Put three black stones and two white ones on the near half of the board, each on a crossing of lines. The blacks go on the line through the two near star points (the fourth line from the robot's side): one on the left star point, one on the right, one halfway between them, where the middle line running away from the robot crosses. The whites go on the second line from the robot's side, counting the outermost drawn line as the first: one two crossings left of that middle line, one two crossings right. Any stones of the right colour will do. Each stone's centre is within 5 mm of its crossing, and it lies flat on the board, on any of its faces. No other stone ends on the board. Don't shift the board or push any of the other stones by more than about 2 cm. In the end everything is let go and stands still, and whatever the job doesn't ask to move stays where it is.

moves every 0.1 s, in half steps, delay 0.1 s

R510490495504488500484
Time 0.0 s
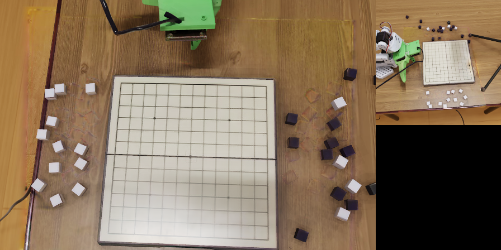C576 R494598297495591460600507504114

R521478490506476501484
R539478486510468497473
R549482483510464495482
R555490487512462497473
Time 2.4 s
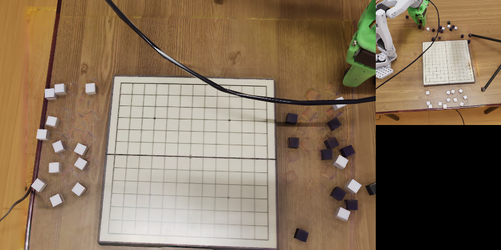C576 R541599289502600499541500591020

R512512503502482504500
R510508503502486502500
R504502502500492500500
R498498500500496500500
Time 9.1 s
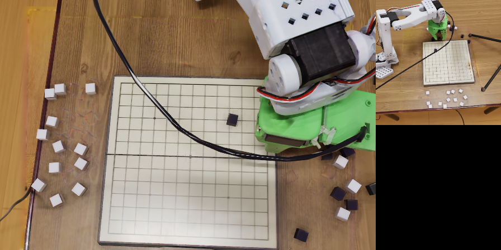C576 R519596270501600498519502598019

R534514495502494502500
R520508498
R514510501502498502500
R512514501502496500500
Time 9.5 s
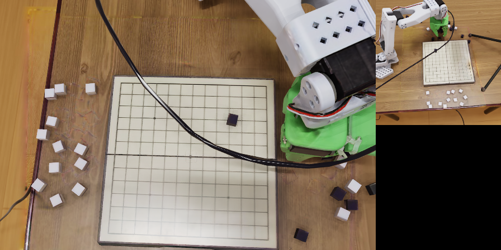C576 R524598269501600499516501599019

R514516501
R514514499500496500500
R514514497
R510510499498498500500
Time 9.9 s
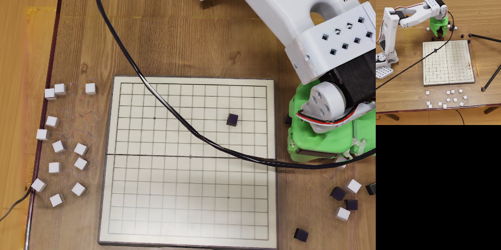C576 R526600269501600500513500599019

R502504500
R494500501502504500500
hold
hold
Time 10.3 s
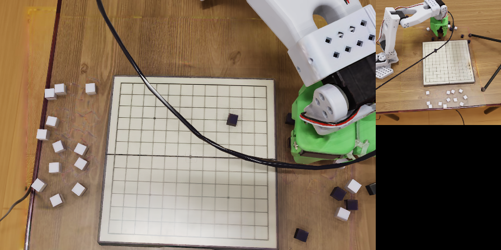C576 R526601269501600500512500599019

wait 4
R500514504
R501528510
R499530508
R500522502
R500518502
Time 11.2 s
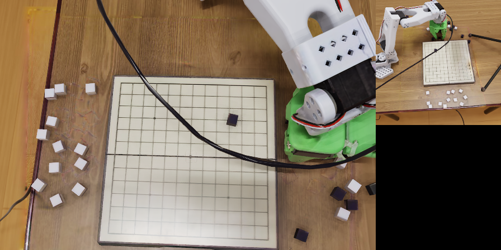C576 R526605270501600499514501599019

R500514502
R500510502502500502481
R498508502502500502481
R498508504502500502490
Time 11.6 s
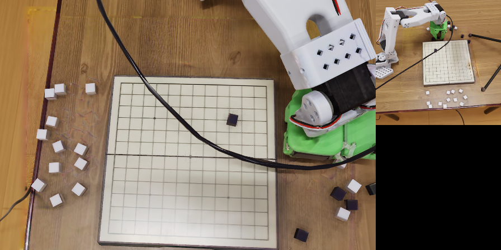C576 R526606269501600499514501599010

R500504502502500502491
R498490502502500502491
R496476504
R486458503
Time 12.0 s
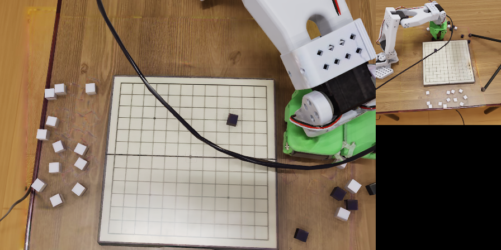C576 R525606271500600502514498599010

R476446502
R456454502
R438466504
R456484506
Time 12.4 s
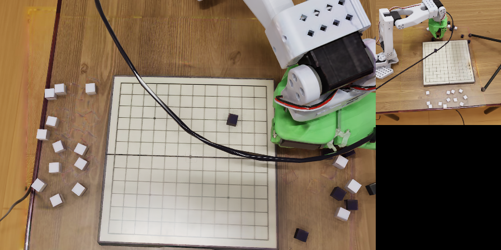C576 R518596271501600500514500599010

R455494509
R439500512
R452500507
R462504506
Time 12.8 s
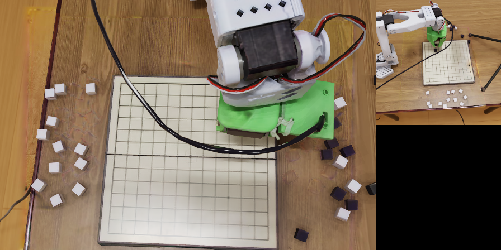C576 R508596273500600502515498599010

R458510504
R458510506
R470506503
R480510502
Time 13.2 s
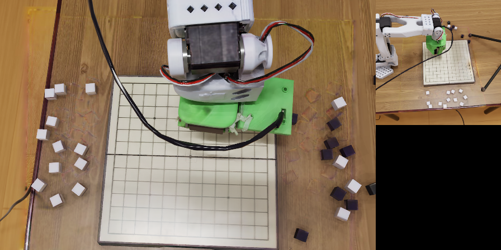C576 R501597274500600502515498599010

R486516503500500500491
R486514503
R488512503
R490512501500500500491
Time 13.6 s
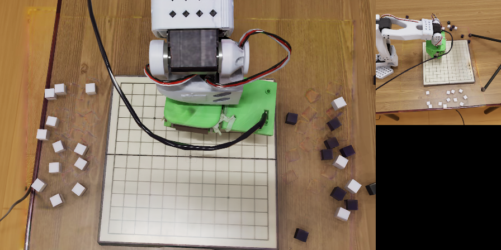C576 R498600275500600502516498599010

R492510501
R498502498498498500491
R504496498498494500491
hold
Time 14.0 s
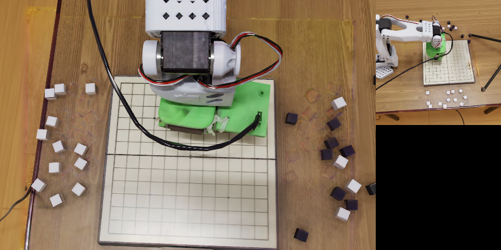C576 R498600275500600501517499599010

hold
hold
hold
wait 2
R498508502
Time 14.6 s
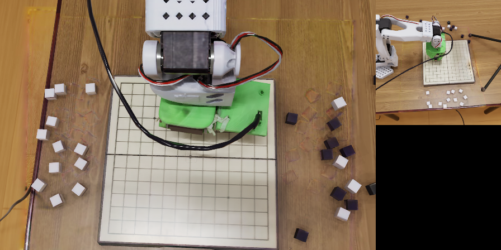C576 R498600275500600501515499599010

R494516505500496500491
R496514502
R498510500
R498506500500502500514
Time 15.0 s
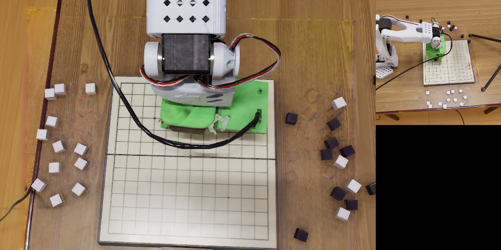C576 R498602275500600499512501599010

R498504502500502500511
R498502502500500500509
R496500504
R500486504
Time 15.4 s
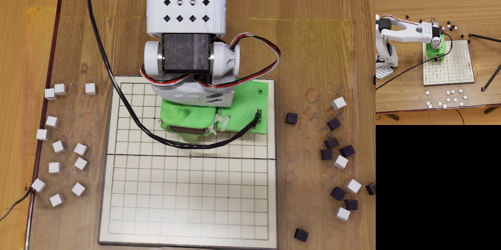C576 R498602275500600499512501599019

R504474504
R528470501500504500500
R550470499498506500500
R562480500
